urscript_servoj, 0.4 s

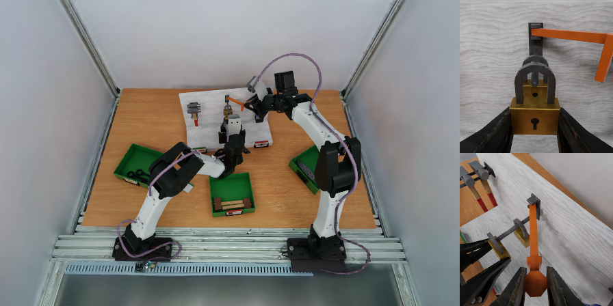R joints 17 113 98 -27 -32 -26, 490 -67 217, 45 69 -57, 83 -55 0, 18. L joints -47 129 70 56 -54 -3, 466 4 144, 99 12 -3, 12 -99 -1, 36. Camera -156 5 951, 50 0 -86, 0 -100 1
servoj([0.2923, 1.9637, 1.7043, -0.4705, -0.5548, -0.4512]) # right
rq_move(204) # right
servoj([-0.8200, 2.2464, 1.2169, 0.9709, -0.9476, -0.0442]) # left
rq_move(156) # left

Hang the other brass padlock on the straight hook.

rq_move(205) # right
servoj([-0.7886, 2.3190, 1.2681, 1.0796, -0.9151, 0.0272]) # left
rq_move(255) # left
